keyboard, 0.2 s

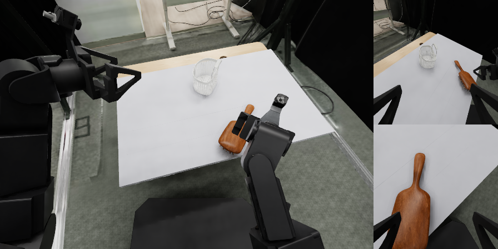R 212 457 231, 29 80 52, 87 0 -49, 99. L -147 259 290, 69 40 61, 71 -19 -67, 99. Base. Camera 572, -2 87 49, 100 2 0

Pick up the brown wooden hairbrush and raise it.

B 8 5 -0.3
